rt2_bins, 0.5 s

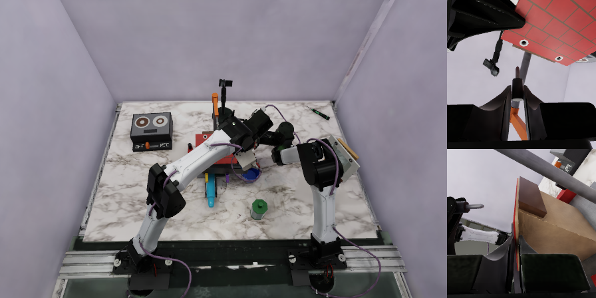R 407 -27 160, 12 99 8, 44 2 -90, 5. L 396 4 253, 63 9 -77, -44 86 -26, 15. Camera -158 45 954, 56 -2 -83, -2 -100 2

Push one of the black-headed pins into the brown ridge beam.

0 127 129 128 128 128 128 255 129 129 126 128 130 128 255
